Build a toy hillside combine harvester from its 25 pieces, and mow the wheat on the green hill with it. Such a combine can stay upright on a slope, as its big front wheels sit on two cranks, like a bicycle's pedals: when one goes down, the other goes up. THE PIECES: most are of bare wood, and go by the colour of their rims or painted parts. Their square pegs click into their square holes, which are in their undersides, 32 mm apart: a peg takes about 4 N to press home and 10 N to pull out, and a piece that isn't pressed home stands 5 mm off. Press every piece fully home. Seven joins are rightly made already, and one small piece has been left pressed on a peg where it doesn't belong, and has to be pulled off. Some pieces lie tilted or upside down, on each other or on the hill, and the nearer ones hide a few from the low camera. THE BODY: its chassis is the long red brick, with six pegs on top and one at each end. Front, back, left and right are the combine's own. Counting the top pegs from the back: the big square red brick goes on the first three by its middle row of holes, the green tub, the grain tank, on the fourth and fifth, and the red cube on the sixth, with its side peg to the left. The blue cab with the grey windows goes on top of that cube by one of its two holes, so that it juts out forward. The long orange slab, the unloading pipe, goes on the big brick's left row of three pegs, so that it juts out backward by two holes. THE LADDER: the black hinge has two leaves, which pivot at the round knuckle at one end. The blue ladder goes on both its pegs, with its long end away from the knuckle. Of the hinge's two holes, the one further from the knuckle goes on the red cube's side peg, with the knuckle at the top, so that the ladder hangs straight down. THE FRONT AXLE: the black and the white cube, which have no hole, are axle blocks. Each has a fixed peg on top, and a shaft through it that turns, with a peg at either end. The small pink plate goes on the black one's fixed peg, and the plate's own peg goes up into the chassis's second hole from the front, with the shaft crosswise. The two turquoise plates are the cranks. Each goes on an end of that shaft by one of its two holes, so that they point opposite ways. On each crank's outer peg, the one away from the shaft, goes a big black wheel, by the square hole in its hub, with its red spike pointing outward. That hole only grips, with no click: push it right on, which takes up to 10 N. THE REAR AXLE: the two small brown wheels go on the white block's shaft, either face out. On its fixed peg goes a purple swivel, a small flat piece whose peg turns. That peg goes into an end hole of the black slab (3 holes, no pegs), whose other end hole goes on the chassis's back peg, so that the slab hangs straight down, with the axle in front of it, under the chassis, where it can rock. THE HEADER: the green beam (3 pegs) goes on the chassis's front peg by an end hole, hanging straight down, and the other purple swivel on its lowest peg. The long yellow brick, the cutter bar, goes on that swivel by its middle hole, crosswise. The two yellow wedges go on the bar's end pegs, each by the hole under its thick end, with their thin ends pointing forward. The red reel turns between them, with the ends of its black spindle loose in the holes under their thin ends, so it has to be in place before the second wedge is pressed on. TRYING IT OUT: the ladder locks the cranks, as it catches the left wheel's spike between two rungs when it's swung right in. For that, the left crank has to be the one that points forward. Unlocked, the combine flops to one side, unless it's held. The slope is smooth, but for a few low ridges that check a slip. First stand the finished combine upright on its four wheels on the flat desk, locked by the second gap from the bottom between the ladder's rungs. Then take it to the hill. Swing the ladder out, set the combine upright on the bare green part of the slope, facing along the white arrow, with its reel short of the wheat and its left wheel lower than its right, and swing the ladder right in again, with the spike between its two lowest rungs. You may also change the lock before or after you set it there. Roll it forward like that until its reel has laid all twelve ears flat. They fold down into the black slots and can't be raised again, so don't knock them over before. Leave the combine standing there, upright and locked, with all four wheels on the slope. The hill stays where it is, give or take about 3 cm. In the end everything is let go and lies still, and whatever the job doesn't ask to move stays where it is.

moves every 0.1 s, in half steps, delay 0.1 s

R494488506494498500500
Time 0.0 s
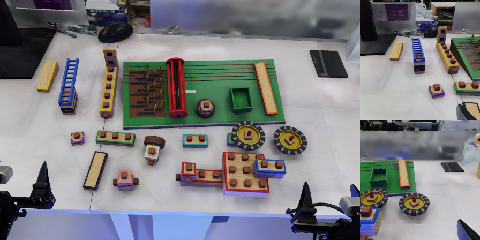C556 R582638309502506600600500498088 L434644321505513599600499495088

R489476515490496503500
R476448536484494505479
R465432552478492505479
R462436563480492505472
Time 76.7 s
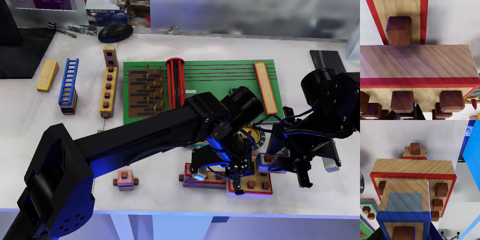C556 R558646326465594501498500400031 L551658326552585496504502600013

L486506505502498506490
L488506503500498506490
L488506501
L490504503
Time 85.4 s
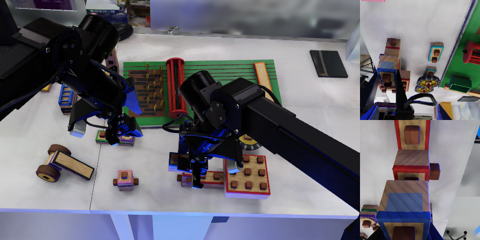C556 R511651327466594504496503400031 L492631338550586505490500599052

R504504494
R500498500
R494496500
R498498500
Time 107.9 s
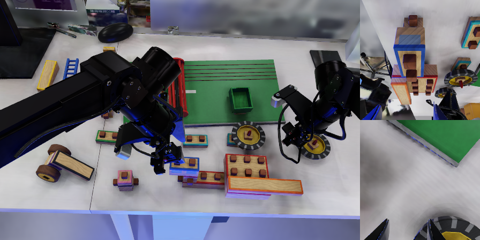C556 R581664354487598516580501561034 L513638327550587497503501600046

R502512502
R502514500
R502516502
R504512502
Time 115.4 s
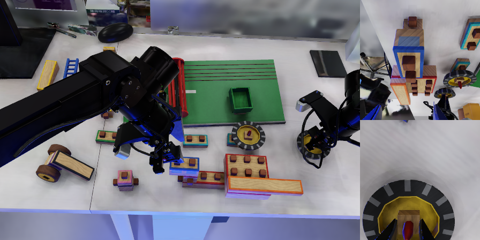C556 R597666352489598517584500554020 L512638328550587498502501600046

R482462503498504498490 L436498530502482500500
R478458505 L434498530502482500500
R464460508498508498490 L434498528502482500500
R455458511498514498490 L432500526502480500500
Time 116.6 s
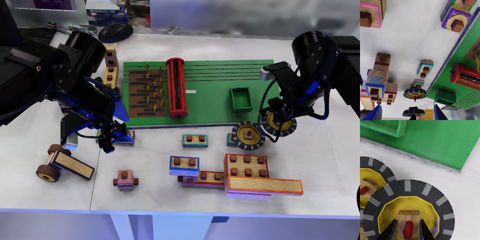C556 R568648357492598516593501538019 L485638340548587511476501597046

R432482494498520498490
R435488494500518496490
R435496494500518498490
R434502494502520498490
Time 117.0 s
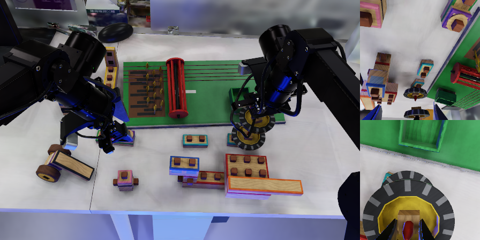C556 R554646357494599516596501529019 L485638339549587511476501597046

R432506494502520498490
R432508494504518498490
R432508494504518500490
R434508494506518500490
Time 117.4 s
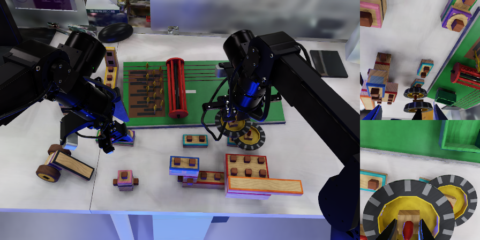C556 R539648354496599516598501519019 L485638339549587511476501597046

R433508492506518500490
R439508490508518499490
R447506491506516500490
R462504496506512500490
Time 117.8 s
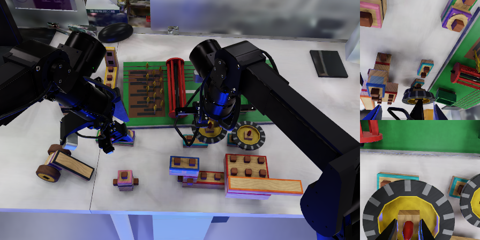C556 R526650351497598518599501511019 L485638339549587511476501597046

R474506498506510500490
R480506499506508498490
R484506501506508498490
R486506501504506498490
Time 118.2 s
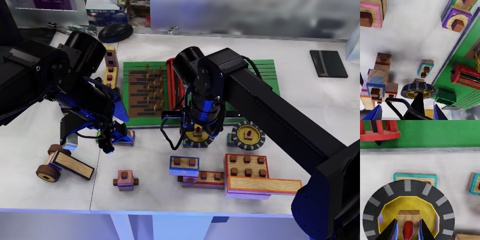C556 R520652350497598519600501506019 L485638339549587511476501597046

R490504501504504500490
R492504501504504498490
R494506502
R496508504
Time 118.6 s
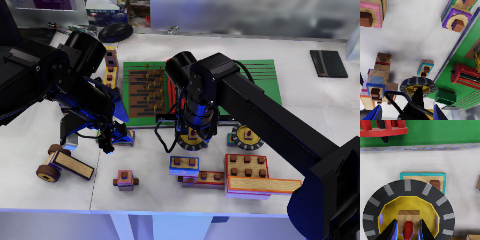C556 R518654349498598520600502504019 L485638339549587511476501597046

R500508506
R502504506
R504500506
R504498504
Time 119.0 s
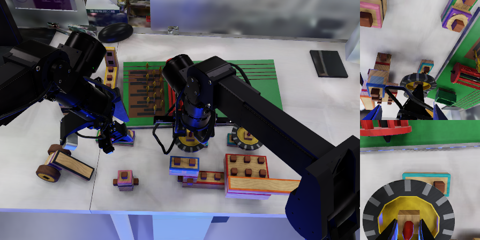C556 R517656349498598520600502503019 L485638339549587511476501597046

R504496504
R504496504
R502496504
R500496502
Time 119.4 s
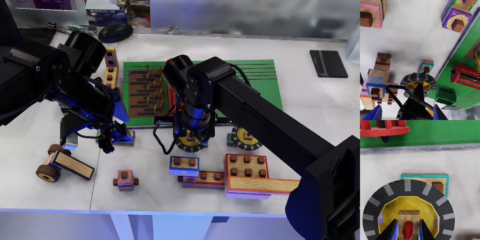C556 R517656349499598521600501503019 L485638339549587511476501597046

hold
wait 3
R501500510
R499502520
R500510524
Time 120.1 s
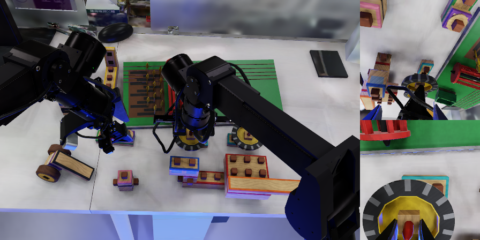C556 R517655350498597522600501503019 L485638339549587511476501597046

R505518518
R505518514
R502512508
R500512502
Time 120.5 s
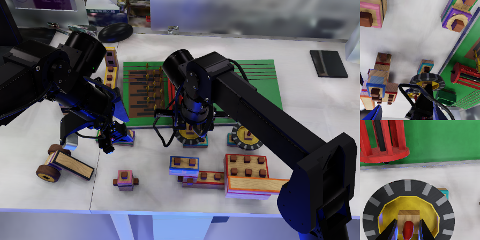C556 R517657354499597523600501502019 L485638339549587511476501597046

R500514498
R500512498
R500510498
R500510498
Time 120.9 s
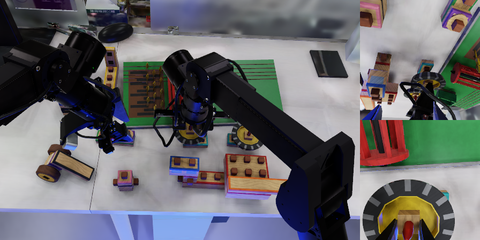C556 R517657355499597522600501502019 L485638339549587511476501597046

R500512498
R500516498
R500516498
R500514498
R500512500
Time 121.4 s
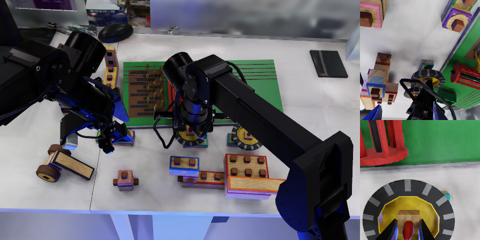C556 R517659354499598522600500502019 L485638339549587511476501597046

R500508500
R500506500
R500506498
R500506498
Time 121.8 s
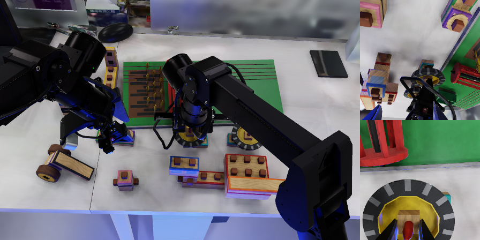C556 R517660354499598522600500502019 L485638339549587511476501597046

R500506498
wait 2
R502524496496498498490
R503546492494498496490
R509568483488500493490
R513586477481500489490
R514568475481500489490
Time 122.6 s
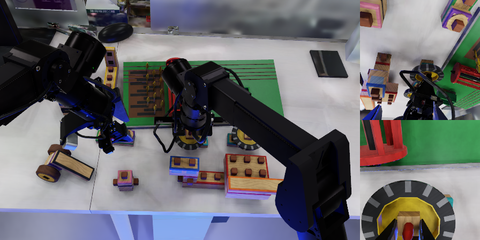C556 R517663354500598522600500504020 L485638339549587511476501597046

R513564477481500489490
R513562477483502491490
R513562477483502491490
R513562477484500493490
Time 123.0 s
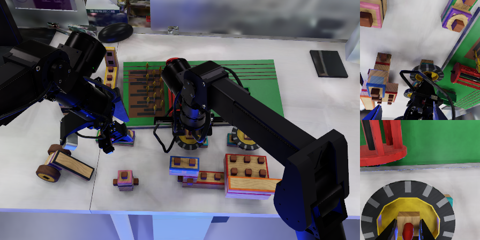C556 R517663354500598521600499504020 L485638339549587511476501597046

R505520492494500498490
R496478506504502506490
R498486502
R500494500
R500496500
R498496500
R498494500
R500494500
R500496500
R498496500
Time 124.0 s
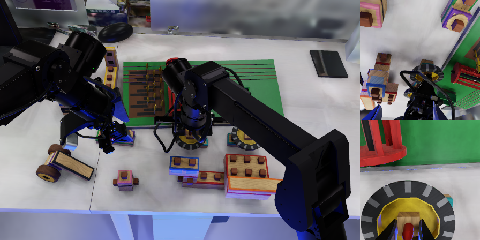C556 R517663354500598521600500503020 L485638339549587511476501597046

hold
hold
R500498500500500500514
R500498500500500500512
R500488498500500500510 L485500509500494500500
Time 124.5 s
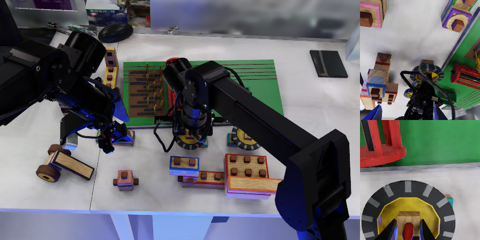C556 R517663354499598521600501503025 L485638339549587511476501597046

R502478496 L471500518500488500500
R499464490500494498500 L436502536500478500500
R495452484500490498500 L413502548502470500500
R480458475498474498514 L393500553502464500500
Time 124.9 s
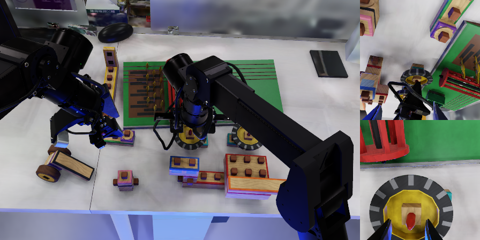C556 R517658353498598521600501504030 L477638344547587515467501594046

R468470470498460498514 L389498551502464500500
R454490465496442496517 L383498543502464500500
R445498461496432496510 L380498538502464500500
R441504460496426498505 L385498527502464500500
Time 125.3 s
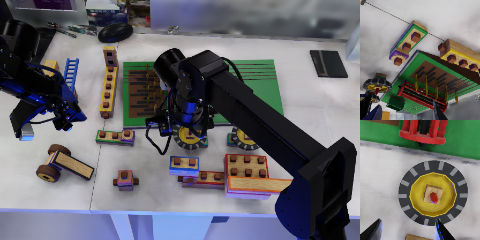C556 R510652349493598519596501529050 L455639352542587527445501583046

R443510459496424498500 L389496521502466500500
R445512457498424498500 L417496513502474500500
R447512455500424498500 L440496510502482500500
R445510453502424500500 L474498506502492500500
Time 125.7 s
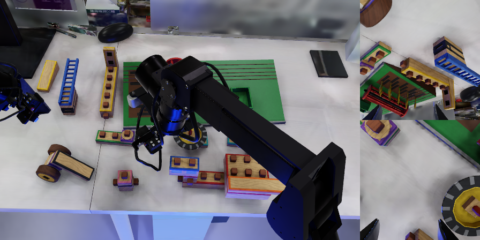C556 R500652341485598513573502568052 L435638355535587535429500571046

R447510453502424502500 L490498505
R447510453502426502500 L498498504
R447510453502426504500 L498498504
R451510453502428504500 L498498504
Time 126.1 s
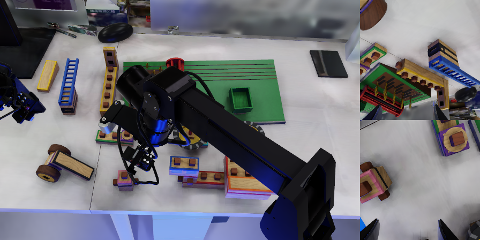C556 R490652332479598507536501593052 L434638356535587536428500569046

R455508453502432504500
R468506464502448504500
R478508471500462502500
R489508485498480500500
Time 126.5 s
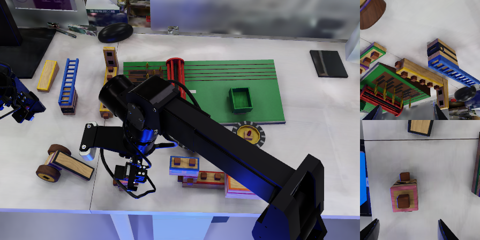C556 R482652325475597501500499600052 L433638356535587536428500569046

R496508492498490500500
R498508494
R498508496
R498508496
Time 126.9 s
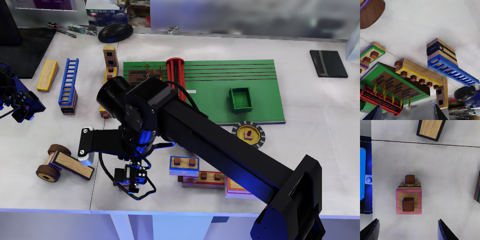C556 R482652324474597499494499600052 L433638356535586536428500569046

R498508496
R498506496
R498504498
R500504498
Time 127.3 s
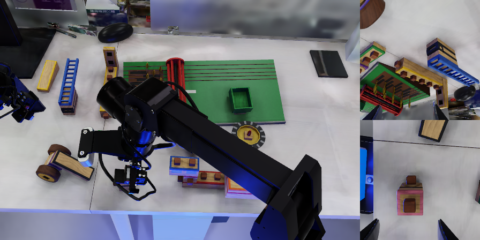C556 R482653324474597499494500600052 L433638356535586536428500569046

hold
hold
hold
hold
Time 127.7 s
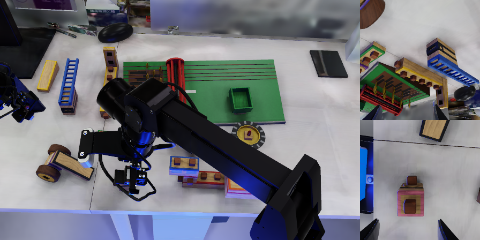C556 R482653324474597498493500600052 L433638356535586536428500569046

R498510500
R496522500
R494532500498500498500
R494534500
R496534500
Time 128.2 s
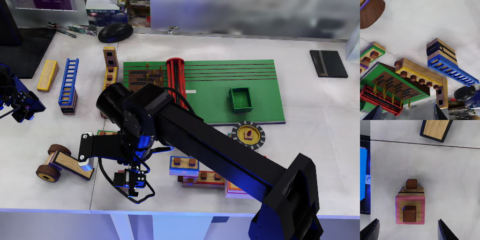C556 R481658324475597497493501600052 L433638356535586536428500569046

R496518500
R494514502
R496516500
R498520500
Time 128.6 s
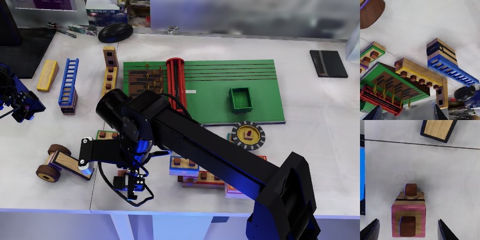C556 R480661324475597497493501600052 L433638356535586536428500569046

R498518500
R498512500
R498512500
R498514500
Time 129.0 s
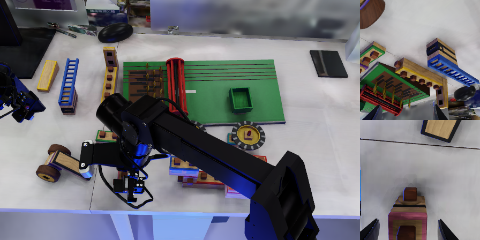C556 R480664324475597497492501600052 L433638356535586536428500569046

R500512500
R500506500
hold
R500500502500502500460
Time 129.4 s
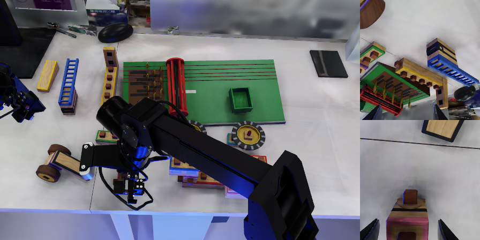C556 R480666323475597497492501600052 L433638356535586536428500569046

R500500502500502500460
R500500502500502500461
R500500502500502500470
R500500502500502500470
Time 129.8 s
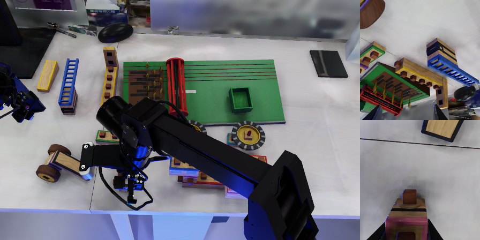C556 R480666323475597497493501600031 L433638356535586536428500569046

R500500500500500500470
hold
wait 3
R500490500 L512496503504508498500
R502478502 L522494507508516496500
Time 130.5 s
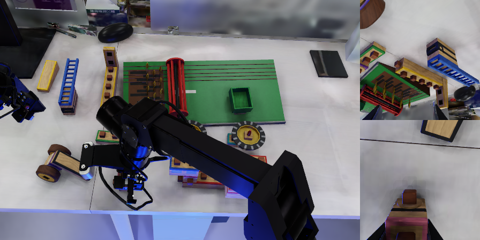C556 R480666324475597497493501600031 L434638356535586536428500569046

R502462508496510506490 L547486511518532493505
R505452516495520510490 L565480514525544490505
R504448532489540521490 L581472513535554490500
R503446544486554529490 L585470511539560488500
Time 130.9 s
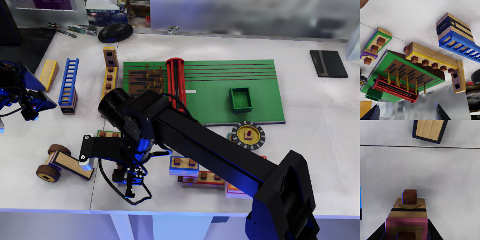C556 R480661326471596497501503600031 L442635358547580538442495582050

R501448554480562537490 L587468507541560487500
R504452556479564541490 L586466503543560487500
R508448558477562544490 L584462497545558487500
R508440560477562546490 L582462491545556485500
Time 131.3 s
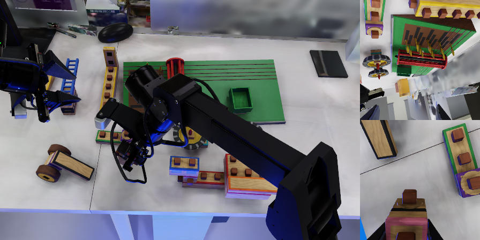C556 R482654336452588501536519591031 L458629359567565536473476593050

R514434557473560548490 L579460485547556485500
R517432555471558550490 L577460481549554483500
R525426553469554552490 L575458475551552483500
R531422552467550552490 L572456471551552481500
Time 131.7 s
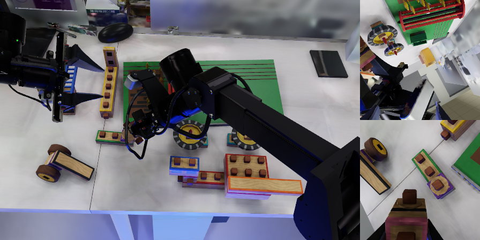C556 R487645347432572510559546566031 L473621356583548526500452588050

R539416548465546554490 L564460468549548481500
R543416543463542556490 L558462468547544481500
R536422536462538559490 L542468473539532484500
R526426532460534559490 L529478480527524488500
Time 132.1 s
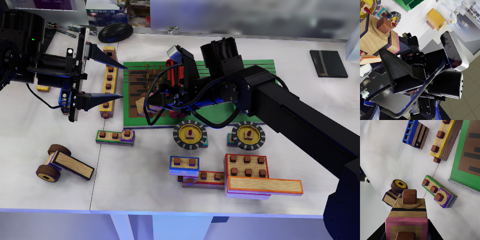C556 R496633356416551519555577533031 L484614351594532513515429569050

R506438526456526559490 L513488489516512493500
R495446520454522561490 L508492494508506498500
R493452508452514561490 L504496496506504498500
R496454502450508559490 L502498496
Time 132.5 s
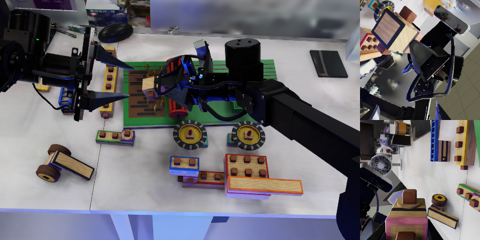C556 R498626360407526524527596498031 L486612349596528509517423562050

R503456490448500557490 L502496496
R509462479445494554490 L504498496
R514466465445486550490 L502498498
R517466457447482545490
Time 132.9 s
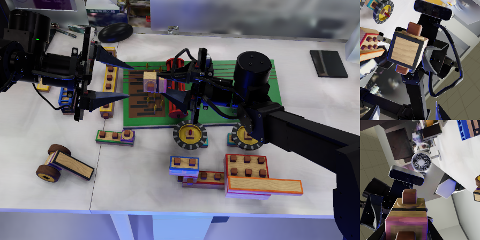C556 R499622358402502520494593464031 L487612349596527508517422561050

R518472461460484533490
R514478469471488524490
R509484483487494513490
R504490496496498506490
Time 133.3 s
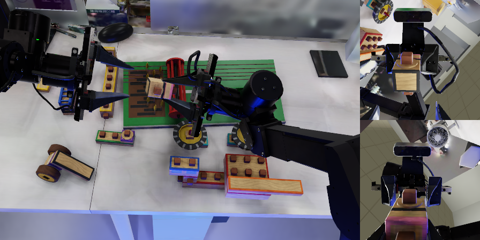C556 R501619351401487511483579441031 L487612349596527508517422560050

R502492502
R502494502
R502494502
R502494502
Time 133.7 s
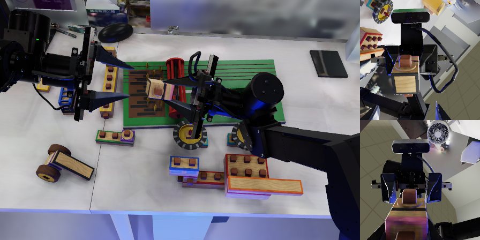C556 R501619351401487511483578439031 L487612349596527508517422560050

R502494504
R502496504
hold
hold
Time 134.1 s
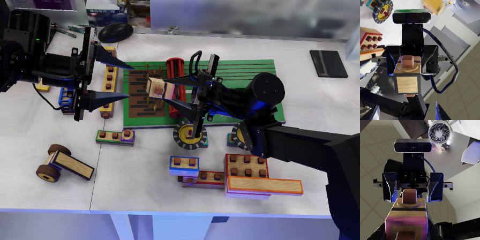C556 R501618351402486511482578440031 L487612349596527508517422560050

hold
hold
L510504499
L520508501500498502500
L530512504
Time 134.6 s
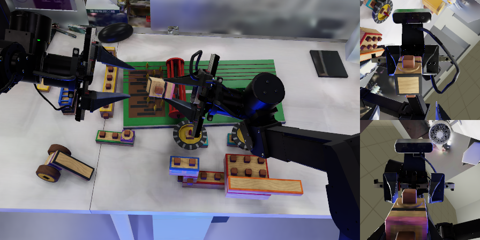C556 R501618351402486511482578440031 L488612349596527508517422560050

L531512508502494504500
L527512508502494504500
L515508509502494504500
L511504509500494502500
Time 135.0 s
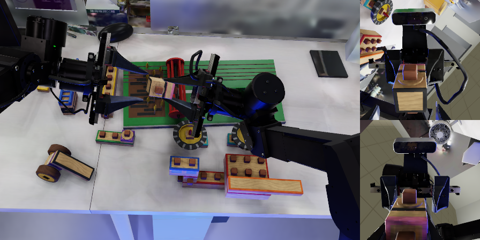C556 R501618351402486511482578440031 L494614349596527508518421559050

L512506507
L514508507
L514508507
L506506508
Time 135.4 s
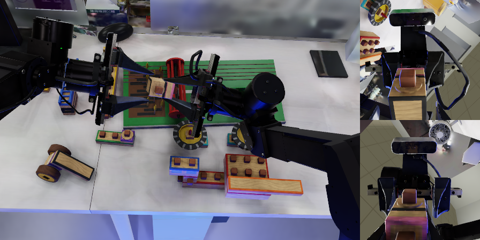C556 R501618351402486511482578440031 L496615349596527509517421559050

L508508507
L510512507
L508510507
L502508508
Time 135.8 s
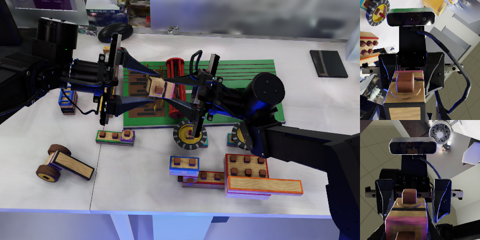C556 R501618351402486511482578440031 L498615349596527509517421559050

L501506508
L499506508500496504460
L499506508500496504460
L498504506500498502463
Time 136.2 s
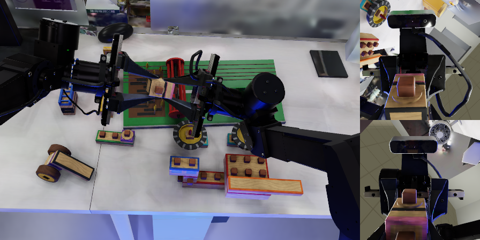C556 R501618351402486511482578440031 L498616349596528509517421559034

L498504504500498502470
L500504504500498502470
L500504502500498502470
L498504502
L498504504
L498502502
L500502502
hold
R500500500500500500514
R500500500500500500514
